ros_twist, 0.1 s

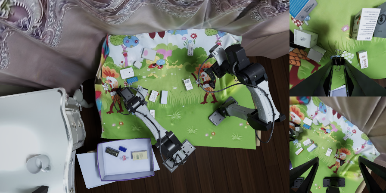R 276 -239 327, 50 -1 -86, -1 -100 0, 98. L 400 150 79, 1 -8 -100, -90 -43 2, 28. Camera 335 159 1288, 6 -6 -100, -70 -71 0

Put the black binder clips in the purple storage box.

right_twist: {linear: {x: 0.000, y: 0.000, z: 0.000}, angular: {x: 0.00, y: 0.00, z: 0.00}}
right_gripper: {position: 0.098}
left_twist: {linear: {x: -0.061, y: 0.130, z: 0.016}, angular: {x: 0.04, y: 0.00, z: 0.17}}
left_gripper: {position: 0.022}
